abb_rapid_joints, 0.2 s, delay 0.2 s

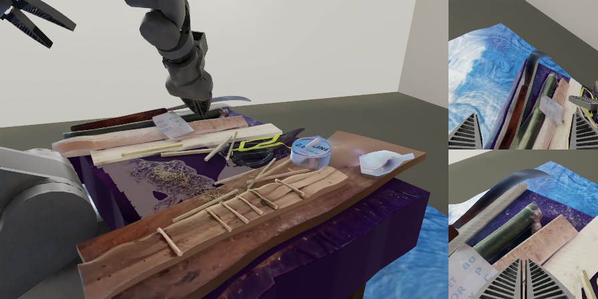R joints 14 -2 -151 -62 129 9 2, 640 88 63, 46 51 -73, 68 -73 -8, 4. L joints 114 -15 -28 -167 -57 72 26, 355 280 251, 77 2 -64, 33 -87 37, 119. Camera 228 -706 348, 47 78 -40, 86 -52 0
T_ROB_R: MoveAbsJ [13.6,-2.4,-151.4,-62.0,128.9,8.7,2.2], vmax, fine, tool0;
T_ROB_R: g_MoveTo 4.1;
T_ROB_L: MoveAbsJ [114.4,-15.4,-28.2,-167.3,-57.1,72.2,26.4], vmax, fine, tool0;
T_ROB_L: g_MoveTo 119.2;

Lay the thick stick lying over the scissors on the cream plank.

T_ROB_R: MoveAbsJ [14.0,-6.7,-155.0,-51.1,118.8,-4.0,15.9], vmax, fine, tool0;
T_ROB_R: g_MoveTo 5.7;
